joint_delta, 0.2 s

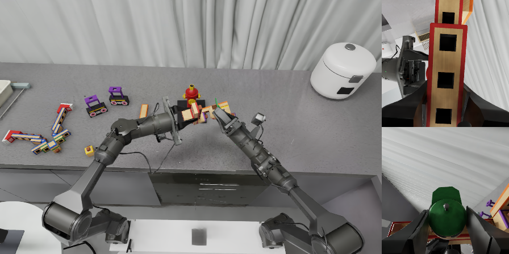R joints 26 64 -40 -29 -41 100, 291 -70 296, 67 69 28, 42 -4 -91, 47. L joints -21 72 -67 -83 46 -70, 280 16 298, 39 -91 -12, 85 31 42, 31. Camera -145 11 870, 55 1 -83, 3 -100 0

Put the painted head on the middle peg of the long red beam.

R499510497495485498456 L502497498488527496469
